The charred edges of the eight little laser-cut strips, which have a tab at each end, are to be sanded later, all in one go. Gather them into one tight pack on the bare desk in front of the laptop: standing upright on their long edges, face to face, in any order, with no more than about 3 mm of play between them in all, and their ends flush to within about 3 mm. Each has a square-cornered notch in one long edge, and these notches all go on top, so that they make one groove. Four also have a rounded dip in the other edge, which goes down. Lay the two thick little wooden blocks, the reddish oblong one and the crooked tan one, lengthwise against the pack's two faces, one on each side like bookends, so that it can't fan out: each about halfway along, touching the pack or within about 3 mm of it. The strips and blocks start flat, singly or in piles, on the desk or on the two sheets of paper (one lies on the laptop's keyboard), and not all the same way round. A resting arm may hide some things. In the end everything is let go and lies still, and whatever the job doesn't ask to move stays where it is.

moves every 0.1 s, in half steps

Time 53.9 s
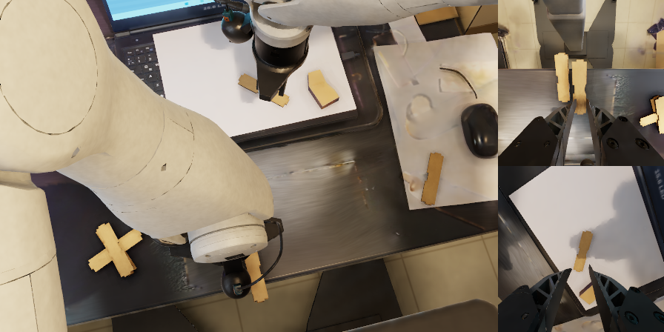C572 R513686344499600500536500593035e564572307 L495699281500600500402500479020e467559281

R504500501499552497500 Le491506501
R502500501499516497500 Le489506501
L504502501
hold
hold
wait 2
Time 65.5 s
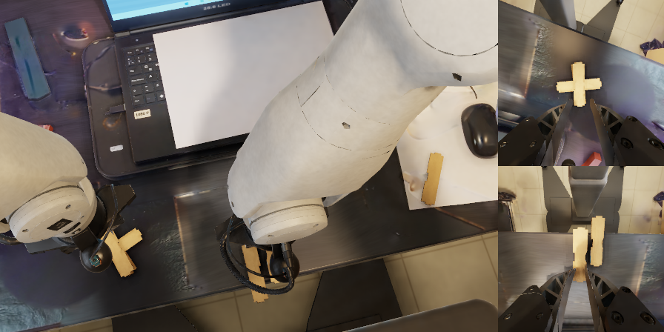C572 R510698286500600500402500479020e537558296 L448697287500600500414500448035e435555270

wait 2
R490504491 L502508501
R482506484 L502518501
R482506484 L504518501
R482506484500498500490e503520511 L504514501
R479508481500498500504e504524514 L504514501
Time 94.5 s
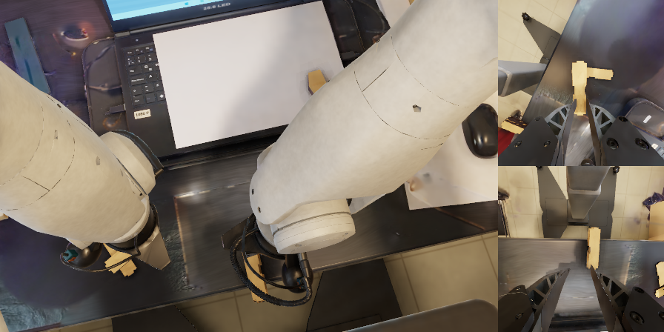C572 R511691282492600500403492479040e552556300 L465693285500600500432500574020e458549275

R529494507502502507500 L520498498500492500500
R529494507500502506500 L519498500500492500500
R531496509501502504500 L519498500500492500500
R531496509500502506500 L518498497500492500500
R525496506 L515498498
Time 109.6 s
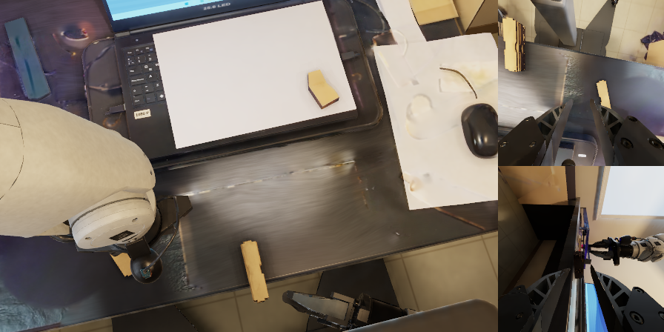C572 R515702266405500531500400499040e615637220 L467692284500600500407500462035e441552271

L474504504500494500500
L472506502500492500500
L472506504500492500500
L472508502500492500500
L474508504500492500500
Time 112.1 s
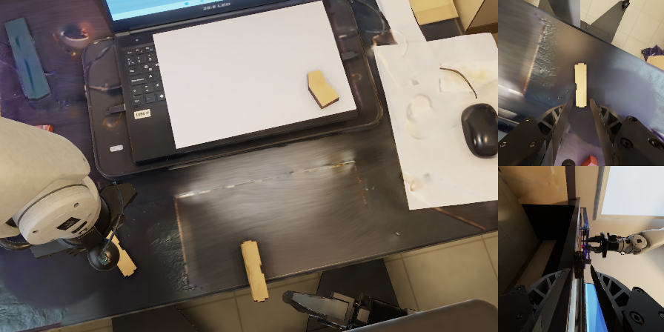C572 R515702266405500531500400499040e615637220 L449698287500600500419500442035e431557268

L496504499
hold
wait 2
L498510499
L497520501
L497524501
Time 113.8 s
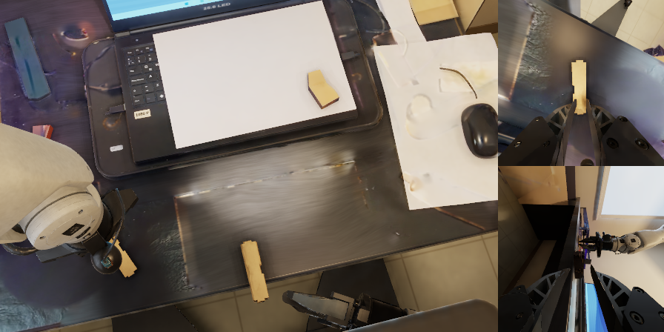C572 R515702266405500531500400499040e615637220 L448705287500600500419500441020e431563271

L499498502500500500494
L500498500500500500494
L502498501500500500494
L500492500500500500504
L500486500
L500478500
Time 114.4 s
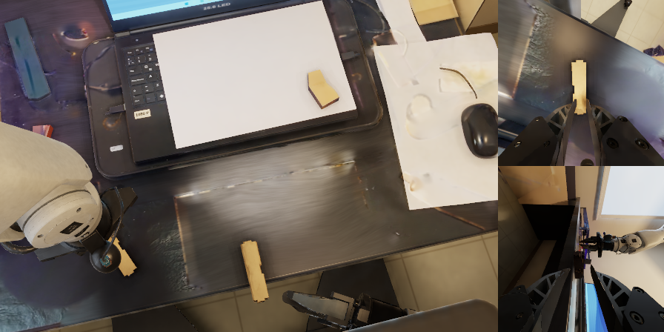C572 R515702266405500531500400499040e615637220 L448703287501600500419500441020e431562271

L500472500
L499472502
L499472502
L500470500
L497474501
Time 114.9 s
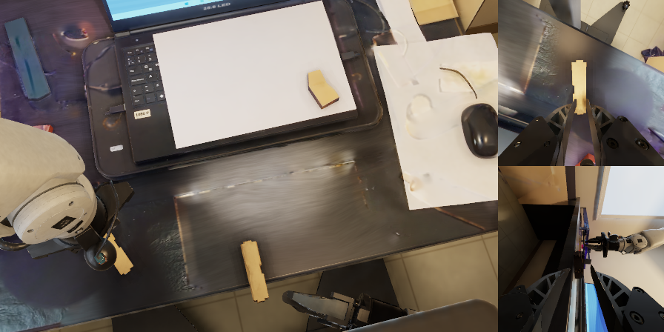C572 R515702266405500531500400499040e615637220 L449696287501600500419500441020e431556267

L497486501
L500496500
hold
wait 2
L511496499
L521492498
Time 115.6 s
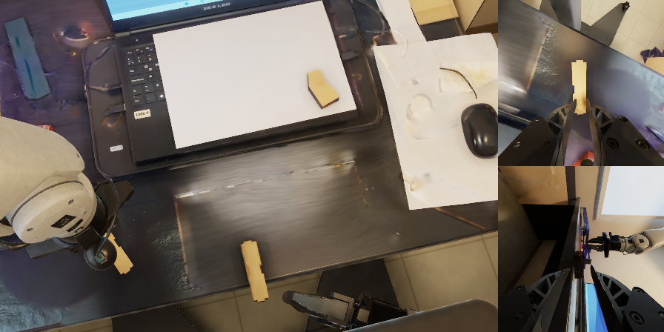C572 R515702266405500531500400499040e615637220 L450695287500600500420500440020e431554267

L530490499500504500500
L530492499
L530492499502504501500
L530492497
L518494497
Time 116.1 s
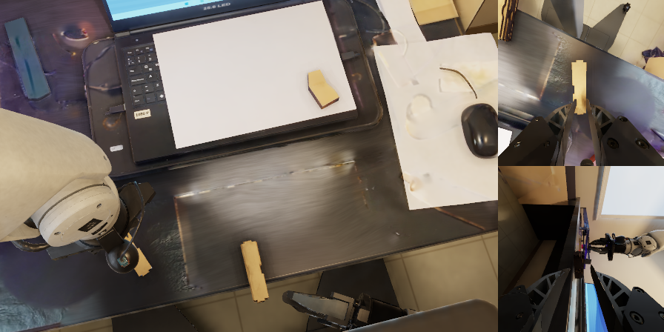C572 R515702266405500531500400499040e615637220 L456693286500600500418500442020e434553268

L517496499500504500500
L523494499500506500500
L532494497500506500500
L530496497500506500500
L530496497500506500500
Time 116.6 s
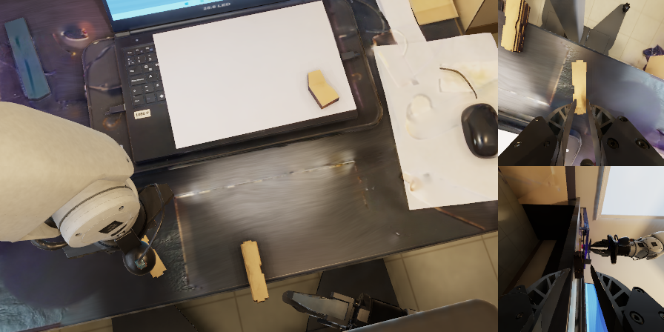C572 R515702266405500531500400499040e615637220 L463692285500600501416501445020e436553269

L524498497
L526498498500506500500
L528500496500506500500
L531500495498506499500
L531500493498506499500
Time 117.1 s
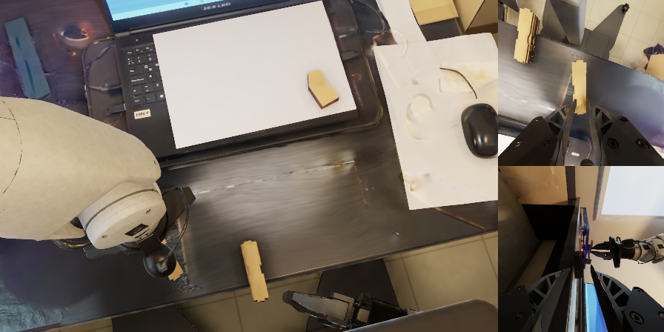C572 R515702266405500531500400499040e615637220 L469691285500600500414500449020e440553271

L526500496500506500500
L525500495500506500500
L526500496500508500500
L531500495500508500500
L528502496500506500500
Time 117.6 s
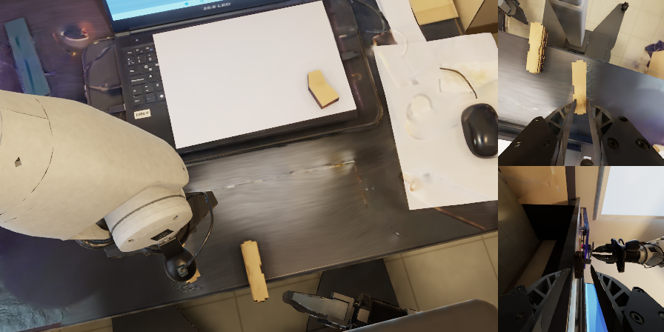C572 R515702266405500531500400499040e615637220 L476691284500600501411501454020e443553273

L529502494500508500500
L529502494500508500500
L531502495498510499500
L520502496498506499500
L519504500500506500500
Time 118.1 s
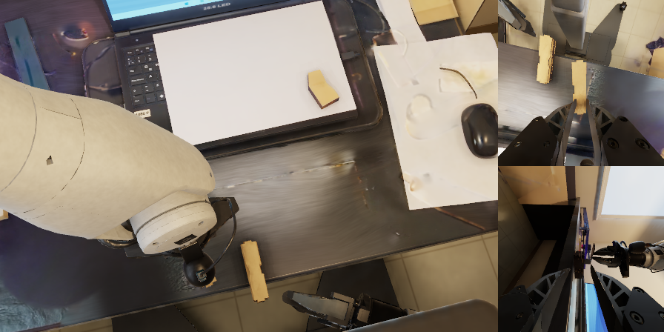C572 R515702266405500531500400499040e615637220 L482692283501600500409501459020e447555276

L521504498500508500500
L524504497500508500500
L515502500
L515502500500506500500
L517504499500508500500
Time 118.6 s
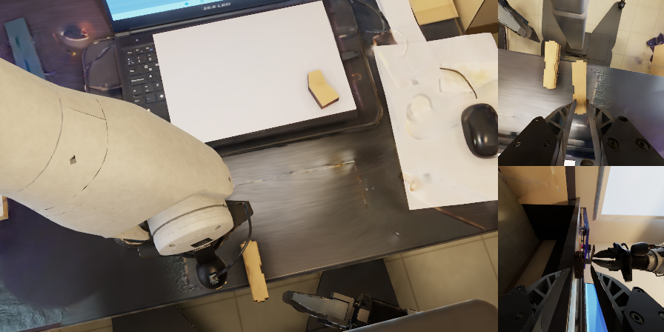C572 R515702266405500531500400499040e615637220 L487692283501600500407501464020e450556277

L518504497500508500500
L515502498500506500500
L515502500502506501500
L513504500502508501500
L513504500500508500500e503510505
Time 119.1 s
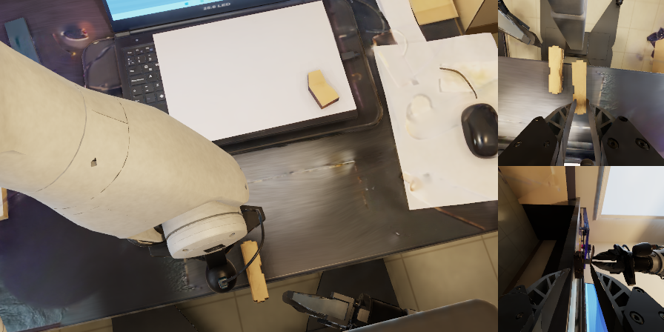C572 R515702266405500531500400499040e615637220 L490693282500600500405500470020e453557278

L513502500e501508504
L511502499500504500500
L509502499500506500500
L510502501500506500500
L513502500500506500500
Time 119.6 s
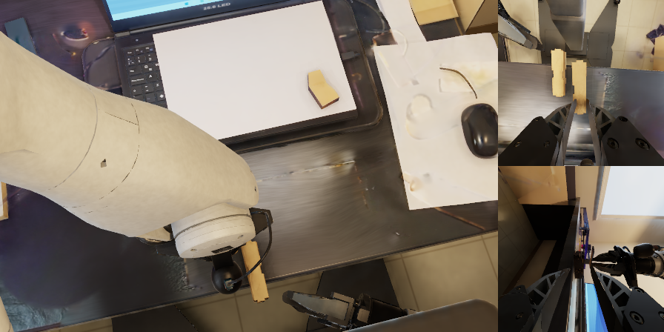C572 R515702266405500531500400499040e615637220 L492693282500600500404500473020e454558279

L513504500500506500500
L509502499
L508502500500506500500
L511502499500506500500
L511504499
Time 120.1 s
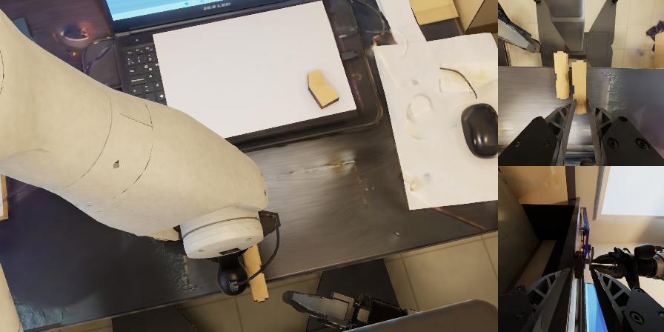C572 R515702266405500531500400499040e615637220 L494694282500600500403500477020e456558280

L509504499500504500500
L506502500
hold
hold
hold
L513504498
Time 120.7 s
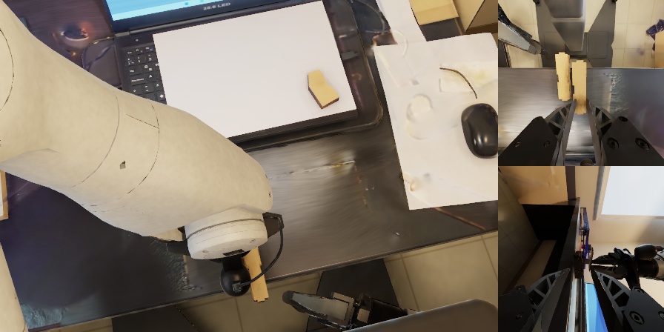C572 R515702266405500531500400499040e615637220 L495694282500600500402500478020e457559280

L523508494
L521506494
L519508493
L523508494
L523510493
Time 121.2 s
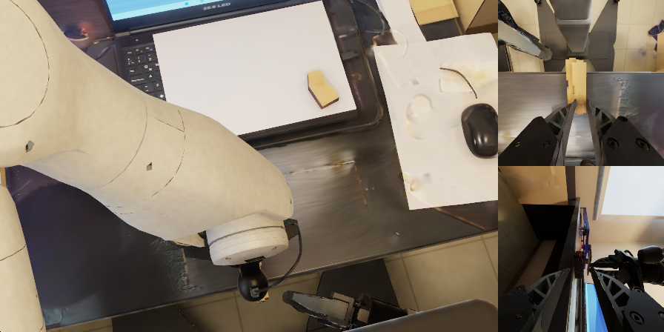C572 R515702266405500531500400499040e615637220 L500696280500600500402500479020e461561282

L516506496
L509506497
L511506499
L507508498
L503508499
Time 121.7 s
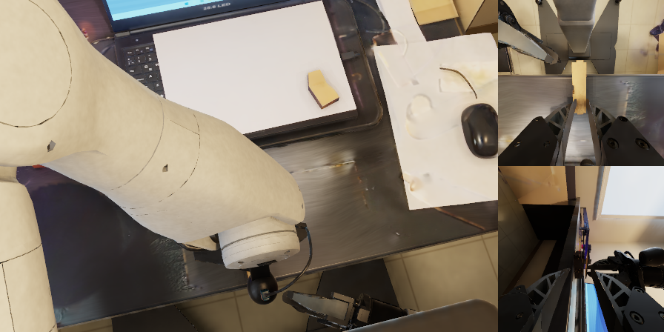C572 R515702266405500531500400499040e615637220 L503698279500600500402500479020e463564283

L500506500
L499506502e516496501
L499504502500500500516e515494498
L497500501500500500516
L499500502500500500510
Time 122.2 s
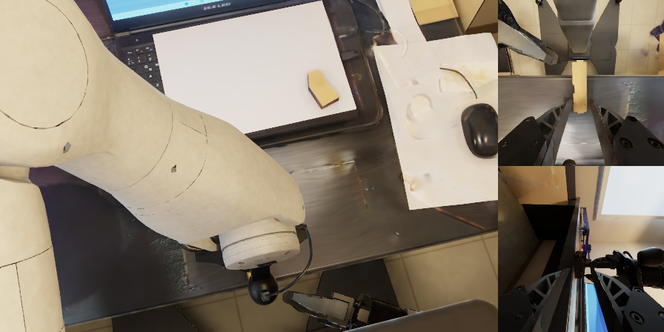C572 R515702266405500531500400499040e615637220 L504699279500600500402500479034e465563283

hold
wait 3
L500488500
L500478500
L502472501
L502470501
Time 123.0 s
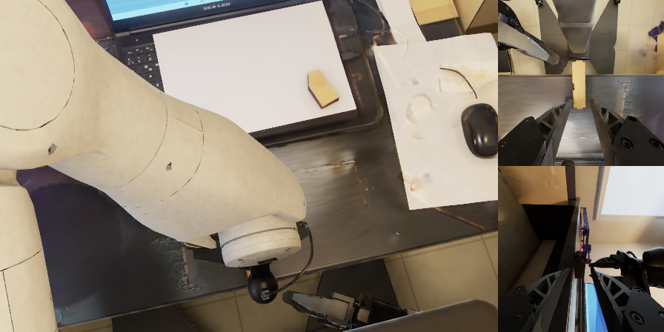C572 R515702266405500531500400499040e615637220 L503695279500600500402500479035e464560282

L502470501
L501478503
L501490503
hold
hold
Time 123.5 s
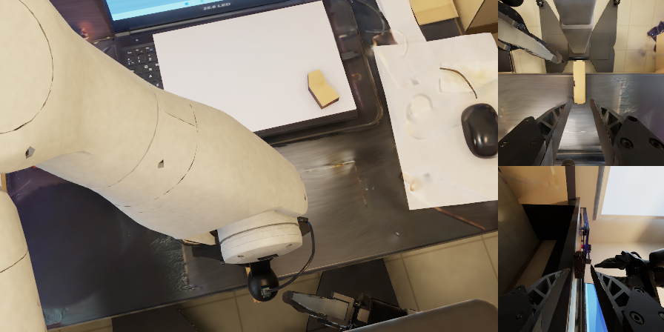C572 R515702266405500531500400499040e615637220 L503692280500600500402500479035e463557280

hold
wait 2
L491496503500498500540
L478494510500496500540
L472494515502494501530
L474494517502494501511
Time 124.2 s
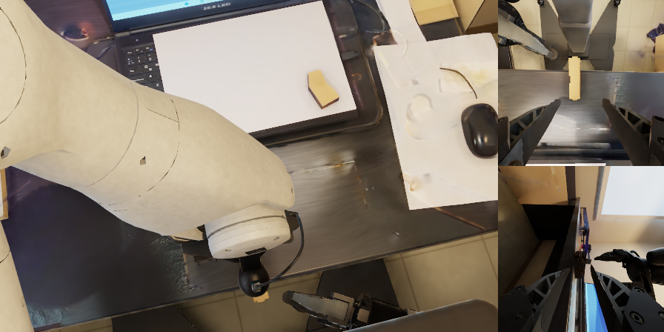C572 R515702266405500531500400499040e615637220 L500690281500600500403500476077e460556279

L474492515
L474492517500494500500
L477494514
L477496514502494501500
L476498516503494499500
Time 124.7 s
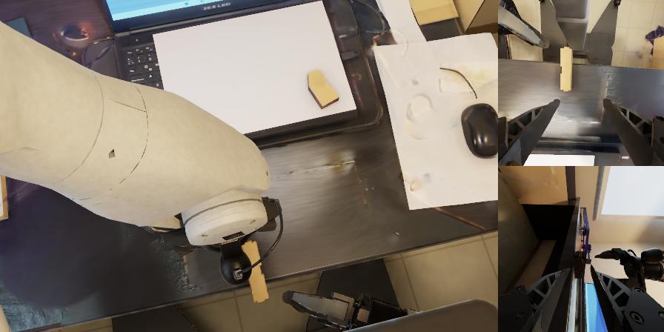C572 R515702266405500531500400499040e615637220 L494689284500600500404500472079e456554277

L474498517500492500500
L472498516500492500500
L471498518502492501500
L472498516500492500500
L474498517500492500500
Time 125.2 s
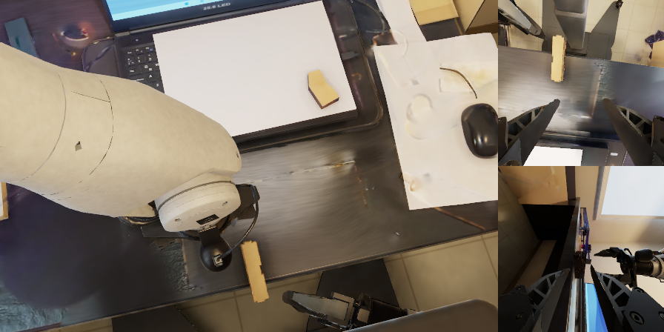C572 R515702266405500531500400499040e615637220 L487688287500600499406500466079e451553276

L476498518502494501500
L476498516502494501500
L474500517502492501500
L472500516500492500500
L472500516500492500500
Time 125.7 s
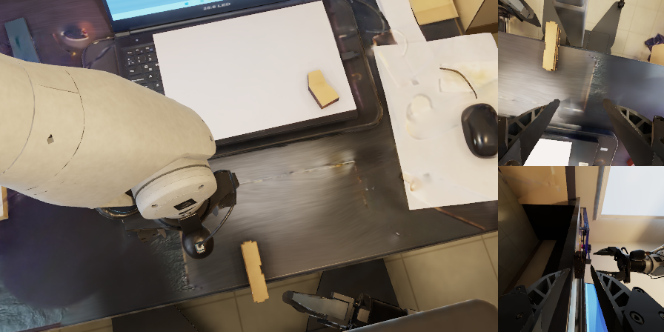C572 R515702266405500531500400499040e615637220 L481688291500600499408500460079e447552274

L473500519502492501500
L473500519503494499500
L471500518503494499500
L474500515500492500500
R496500501 L476500516500492500500
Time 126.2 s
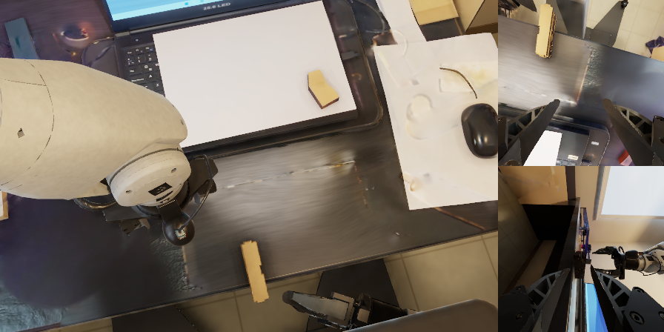C572 R515702266405500531500400499040e615637220 L475688294501600500411500455079e444552273

R491500501 L474500517502492501500
R489500503 L470502516502492501500
R487498502 L472500516500494500500
R487498502 L472500516500494500500
R487498502 L471500518501492503500
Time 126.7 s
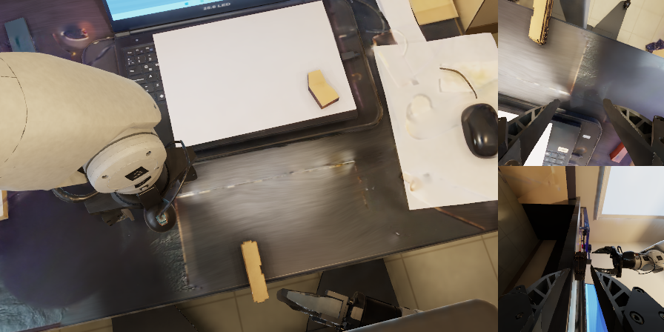C572 R513702266405500531500400499040e614638220 L469688297501600500413501450079e441552272

R487500502 L470500516501492503500
R489500501 L475500513500494500500e481506494
R489500501 L475502513500492500500e479508494
R489500501 L474502515500492500500
R487500502 L472502515500492500500
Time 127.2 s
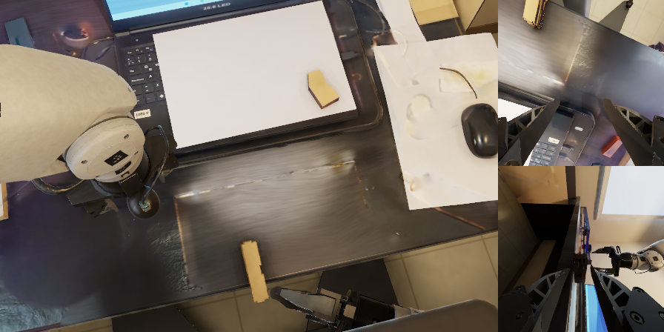C572 R510702267405500531500400499040e613639220 L462688301500600500417500444079e437554270

R487498502 L471502514500490500500
R487498502 L471502512500490500500
R487498502 L471502514500492500500
R487498502 L471502512500492500500
R489498501 L471502514499490502500
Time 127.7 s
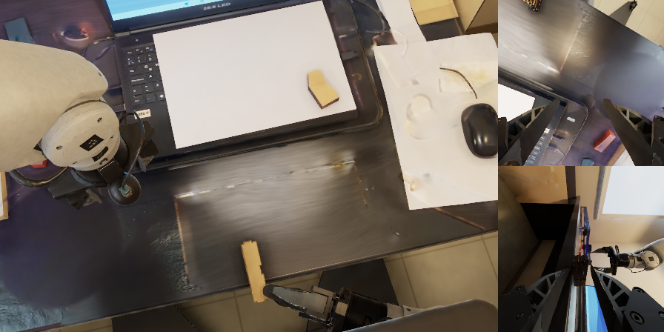C572 R507702268405500531500400499040e612640220 L456688305501600500422500438079e434554269

R490500499 L471502512499490502500
R492500500 L472502515500490500500
R491500501 L471502512500490500500
R493500502 L471502514502490501500
R494500500 L474502511500492500500
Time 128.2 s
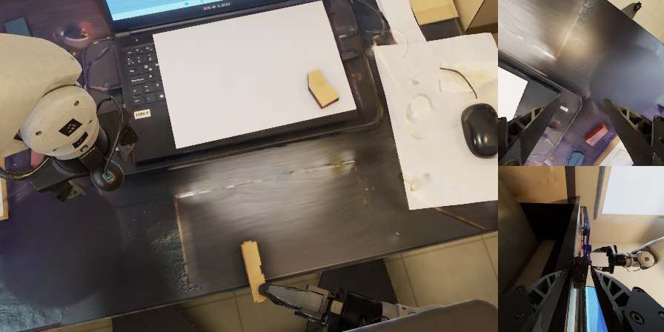C572 R506702268405500531500400499040e611641220 L449688308501600500427501432079e432556268

R494500498 L473502513500490500500
R494500498 L471502514499488502500
R496500501 L471502512499488502500
R496500501 L471502512500488500500
R496500499 L474502511500490500500
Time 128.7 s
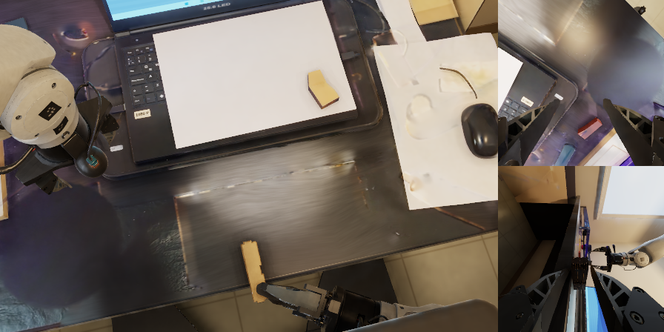C572 R505702269405500531500400499040e610641220 L444688311501600500433500425079e430557268

L473504513500488500500
L473504513500486500500
L469502513499486502500
L469502511499486502500
R498500499498500499469 L471502514500486500500
